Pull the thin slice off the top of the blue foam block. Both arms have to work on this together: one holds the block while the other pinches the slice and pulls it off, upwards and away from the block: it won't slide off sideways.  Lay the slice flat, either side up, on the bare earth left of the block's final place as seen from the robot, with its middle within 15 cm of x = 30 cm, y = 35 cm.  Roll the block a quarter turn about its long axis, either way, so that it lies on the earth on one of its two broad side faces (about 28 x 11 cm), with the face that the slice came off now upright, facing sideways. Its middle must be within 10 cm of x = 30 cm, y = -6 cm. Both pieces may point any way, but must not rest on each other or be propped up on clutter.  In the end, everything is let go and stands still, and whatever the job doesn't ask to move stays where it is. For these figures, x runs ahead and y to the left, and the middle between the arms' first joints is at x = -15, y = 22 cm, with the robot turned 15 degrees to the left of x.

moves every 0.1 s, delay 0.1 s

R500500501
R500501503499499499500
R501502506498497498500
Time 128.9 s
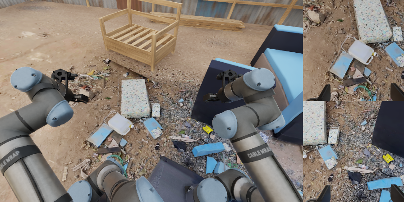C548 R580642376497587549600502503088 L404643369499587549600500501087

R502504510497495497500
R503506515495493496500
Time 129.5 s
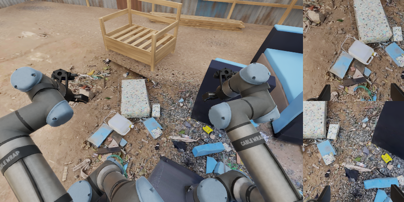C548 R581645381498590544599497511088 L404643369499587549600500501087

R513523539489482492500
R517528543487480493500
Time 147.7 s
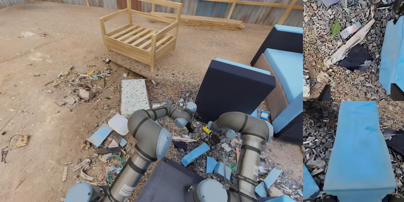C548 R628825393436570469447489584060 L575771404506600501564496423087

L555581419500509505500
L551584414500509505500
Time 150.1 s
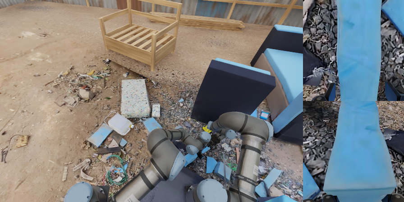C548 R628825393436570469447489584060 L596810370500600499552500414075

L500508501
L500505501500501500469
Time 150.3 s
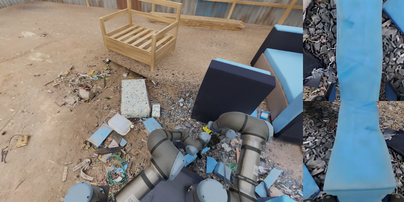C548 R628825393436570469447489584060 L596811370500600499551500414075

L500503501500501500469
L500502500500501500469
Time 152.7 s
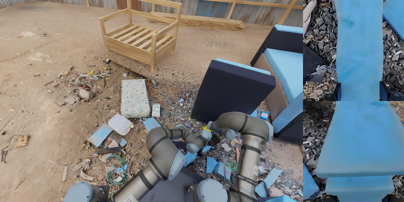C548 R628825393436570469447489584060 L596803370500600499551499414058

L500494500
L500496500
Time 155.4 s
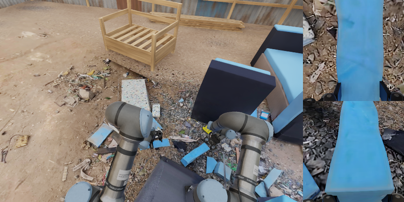C548 R628825393436570469447489584060 L498801384502600500519500402057

L476495490
L488497495
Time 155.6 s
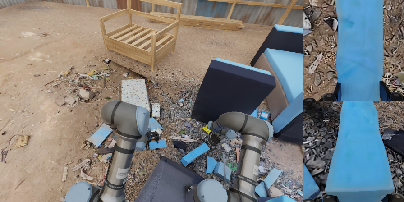C548 R628825393436570469447489584060 L492800382502600500517500401057

L494499498
L497499499
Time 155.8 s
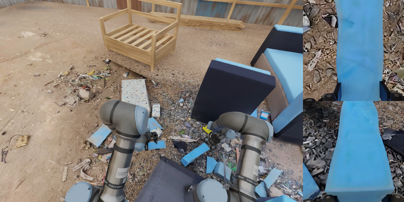C548 R628825393436570469447489584060 L490799381502600500516500401057

hold
hold
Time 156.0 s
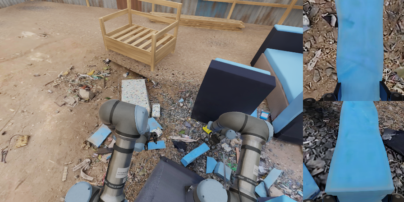C548 R628825393436570469447489584060 L489799380502600500516500401057

hold
R499494500 L500502500
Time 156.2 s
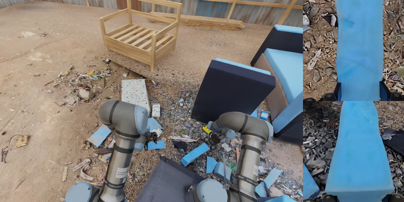C548 R628825393436570469447489584060 L489799380502600500516500401057

R499488499 L500505499
R499482499500499500490 L500507498
R499481499 L499508497
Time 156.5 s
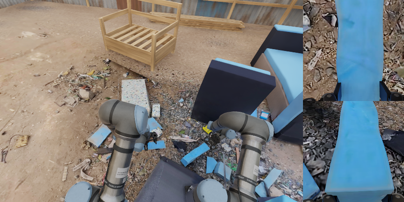C548 R628824393436570469447489584060 L489799381502600500516500401057

R498481497496500498490 L499512496
R497482495492500496490 L498516495
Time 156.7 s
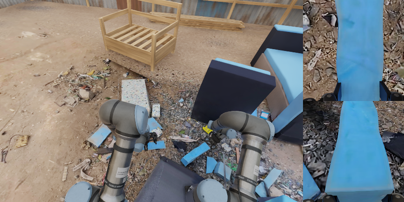C548 R628821393436570469447489584060 L489800380502600500516500401057

R495485492489502495490 L498519494
R493486490487503494490 L497522493
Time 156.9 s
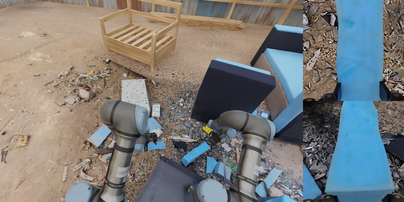C548 R628819392437570467447491584060 L489802380502600500516500401057

R494490491489503495490 L497519494
R493492489487504493490 L497520494
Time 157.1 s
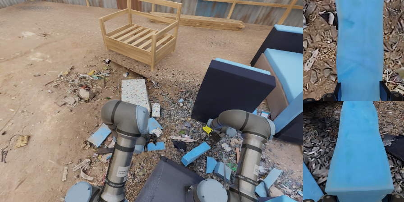C548 R627818391438570464447497585060 L489804379502600500516500401057

R493493488484504492490 L497521493
R494495490486503493490 L497518494
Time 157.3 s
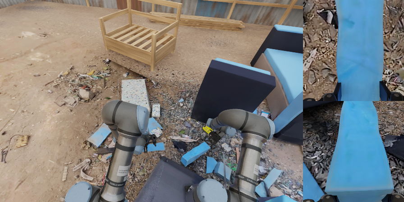C548 R626817390439569462449503586060 L488806379502600500516500401057

R493495489483504491490 L497519493
R492496488481504490490 L497520493
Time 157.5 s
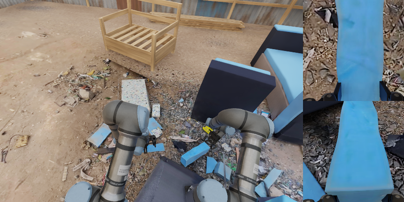C548 R626816389441569458450510586060 L488808378502600500516500401057

R494496491484504492490 L497517494
R494497491482504491490 L497519494
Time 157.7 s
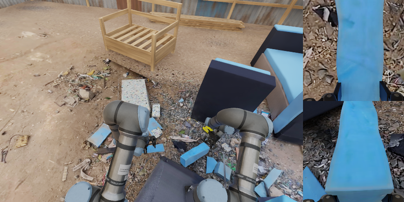C548 R625816387443568454452518586060 L488810377502600500516500401057

R493498490480505490490 L497520493
R494499491483504492490 L498517494
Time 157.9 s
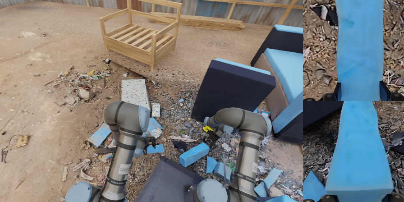C548 R624815386445567450455526585060 L487812377502600500516500401057

R493501489481504491490 L498519494
R492501488480505491490 L498520494
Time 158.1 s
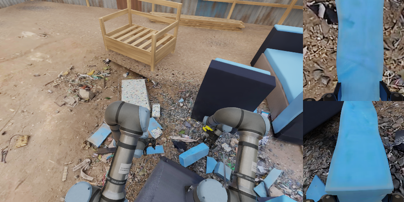C548 R623815385446565446457534584060 L487814376502600500516500401057

R493502490483504492490 L498517495
R493502489481504492490 L498519495
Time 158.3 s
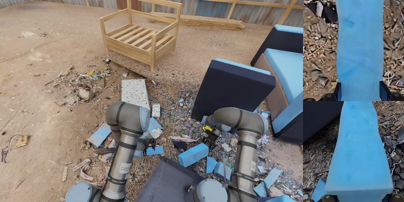C548 R623814384448563442460542582060 L487816375502600500516500401057

R492503488479505491490 L497520495
R493503490482504493490 L498517496
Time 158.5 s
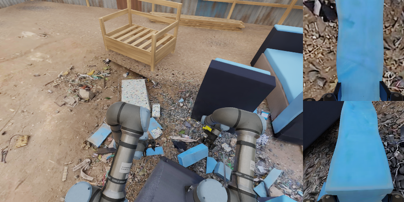C548 R622815383449560439464549579060 L486818375502600500516500401057

R493504489480505492490 L498518496
R492504488479505492490 L498520495
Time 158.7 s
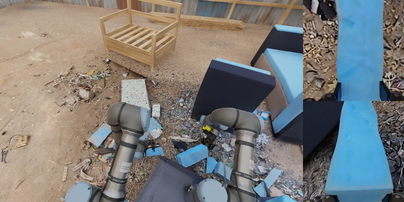C548 R621815381450557435467557575060 L486820374502600500516500401057

R493504490482504493490 L498517496
R493505489481504492490 L498519495
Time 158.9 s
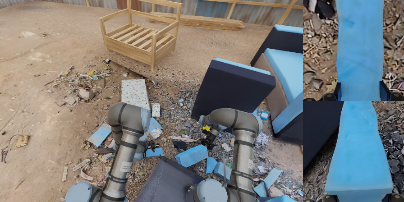C548 R620815380450553432471564571060 L486822374502600500516500401057

R493506488481504492490 L498519495
R494505490483504493490 L498517496
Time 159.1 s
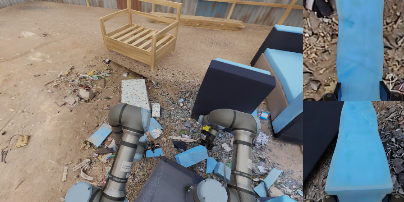C548 R619815379451550429474570567060 L486824373502600500516500401057

R494506489482504493490 L498517496
R494506490482504493490 L498517496
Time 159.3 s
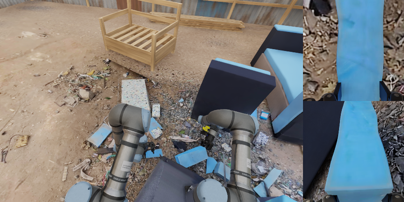C548 R619816378451546426478575562060 L485826373502600500516500401057

R494507490483504493490 L498517496
R495506492486503495490 L499514496
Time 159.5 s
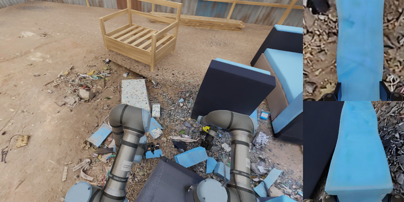C548 R618817377451542424481580557060 L485828372502600500516500401057

R495506492486503495490 L499512497
R495506492486503495490 L499510497
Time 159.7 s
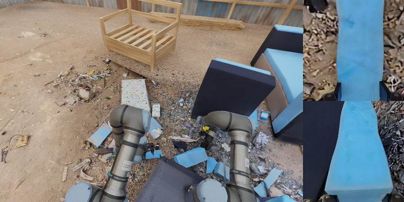C548 R617817376451539422484584552060 L485830372502600500516500401057

R494507491486503495490 L499509498
R495506492487503495490 L499508498
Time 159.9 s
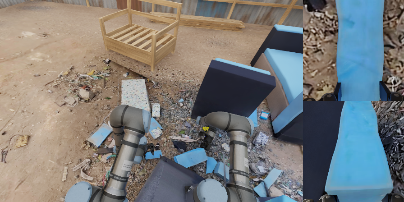C548 R617818375451535421486587547060 L485831371502600500516500401057

R495506492488503496490 L500508499
R495505493490503497490 L500507499
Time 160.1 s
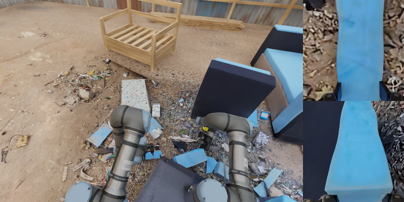C548 R616818374450532419489590543060 L485832371502600500516500401057

R495505493492503497490 L500507499
R495505493493503498490 L500506499
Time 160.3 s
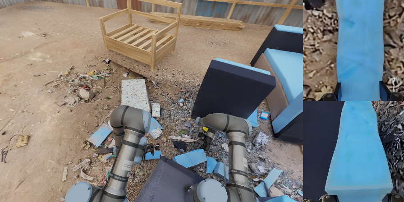C548 R616819373450530419491592539060 L485832371502600500516500401057

R495504494494503498490 L500506498
R496504495495502499490 L500505499
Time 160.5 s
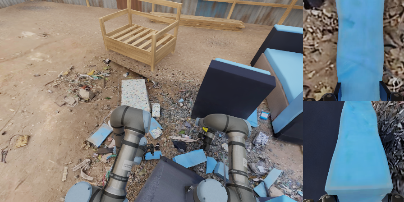C548 R615819372449528418492593536060 L485833371502600500516500401057

R497504496497501499490 L500505499
R498505497 L500505499
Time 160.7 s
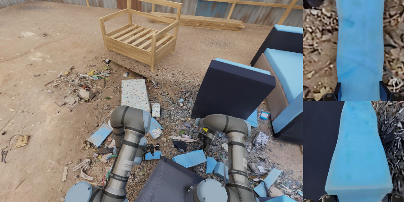C548 R615820372449527418493594535060 L485833371502600500516500401057

R499505498 L500505499
R499505499 L500505499
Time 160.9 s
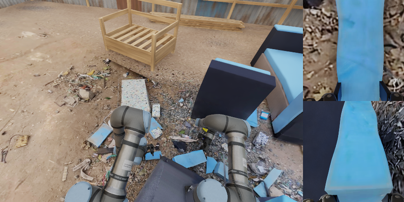C548 R615820372449526418494594534060 L485834371502600500516500401057

R500506499 L500505499
R500506499 L500505500
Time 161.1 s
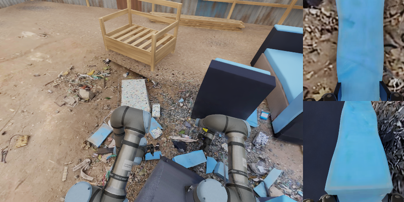C548 R615820371449526418494594534060 L485834371502600500516500401057

R500506499 L500505500
R500506499 L500505500
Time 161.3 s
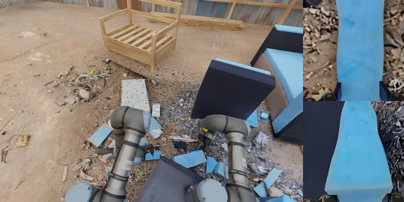C548 R615821372449526418494594534060 L485835371502600500516500401057

R500505499 L500505499
R500505499 L500505499
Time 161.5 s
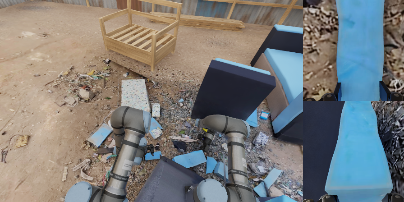C548 R615821372449526418494594534060 L484835371502600500516500401057

R500505499 L500505499
R500505499 L500505499
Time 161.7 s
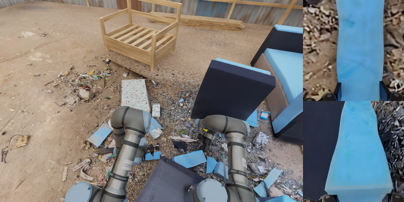C548 R615822372449526418494594534060 L484835371502600500516500401057

R500506499 L501505500
R500505499 L501505500
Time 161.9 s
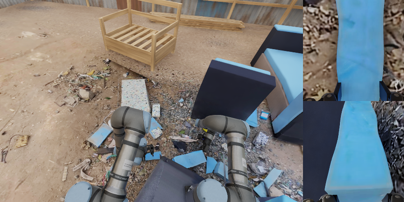C548 R615822372449526418494594534060 L484836371502600500516500401057

R500504499 L501504500
R500503499 L500503499
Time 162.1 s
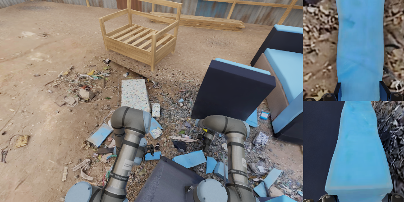C548 R615823372449526418494594534060 L484836371502600500516500401057

R500502499 L500502499
R499502499 L500502499
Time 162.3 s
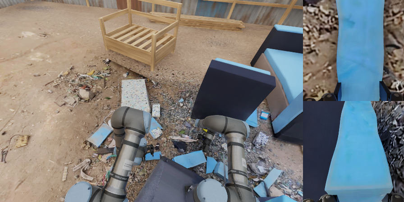C548 R615823371449526418494594534060 L484837371502600500516500401057

hold
R500501500500500500529 L500501500500500500522
R500501500500500500529 L500501500500500500522
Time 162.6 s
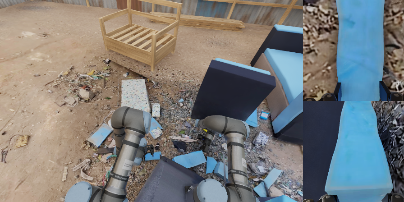C548 R615823371449526418494594533060 L484837371502600500516500401057

R500500500500500500529 L500500500500500500522
R500500500500500500529 L500500500500500500522
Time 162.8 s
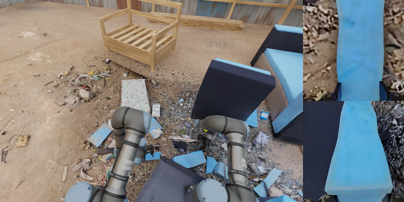C548 R615823371449526418494594533060 L484837371502600500516500401059

R500500500500500500527 L500500500500500500518
R500499500500500500512
